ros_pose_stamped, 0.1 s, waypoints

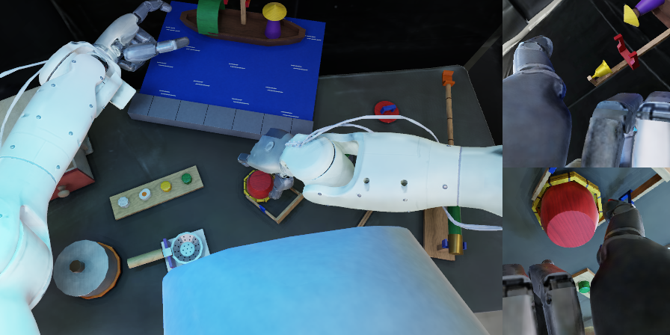R 429 -13 62, 0 0 -100, -87 -49 0, 77, tips -53 -52 202, -51 -141 201, -20 -77 98, -1 -80 91, 17 -86 81. L 692 143 227, 19 -89 -41, 93 30 -21, 95, tips -62 47 198, -65 158 196, -20 75 101, 0 78 94, 18 84 83. Camera 173 44 791, 36 -4 -93, -11 -99 0
right_pose: {position: {x: 0.4291, y: -0.0132, z: 0.0623}, orientation: {x: 0.862, y: -0.507, z: 0.001, w: 0.000}}
right_gripper: {position: 0.0775}
right_thumb: {thumb_x: -0.0529, thumb_y: -0.0518, thumb_z: 0.2016}
right_index: {index_x: -0.0509, index_y: -0.1410, index_z: 0.2009}
right_middle: {middle_x: -0.0202, middle_y: -0.0769, middle_z: 0.0983}
right_ring: {ring_x: -0.0006, ring_y: -0.0800, ring_z: 0.0914}
right_little: {little_x: 0.0168, little_y: -0.0863, little_z: 0.0809}
left_pose: {position: {x: 0.6921, y: 0.1426, z: 0.2268}, orientation: {x: 0.449, y: 0.711, z: -0.386, w: 0.380}}
left_gripper: {position: 0.0950}
left_thumb: {thumb_x: -0.0615, thumb_y: 0.0472, thumb_z: 0.1980}
left_index: {index_x: -0.0650, index_y: 0.1581, index_z: 0.1957}
left_middle: {middle_x: -0.0203, middle_y: 0.0753, middle_z: 0.1006}
left_ring: {ring_x: 0.0005, ring_y: 0.0778, ring_z: 0.0945}
left_little: {little_x: 0.0183, little_y: 0.0839, little_z: 0.0829}

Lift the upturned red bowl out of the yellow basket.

right_pose: {position: {x: 0.4289, y: -0.0130, z: 0.0418}, orientation: {x: 0.862, y: -0.507, z: 0.000, w: 0.003}}
right_gripper: {position: 0.0805}
right_thumb: {thumb_x: -0.0527, thumb_y: -0.0524, thumb_z: 0.2017}
right_index: {index_x: -0.0505, index_y: -0.1402, index_z: 0.2009}
left_pose: {position: {x: 0.6916, y: 0.1432, z: 0.2273}, orientation: {x: 0.451, y: 0.709, z: -0.387, w: 0.380}}
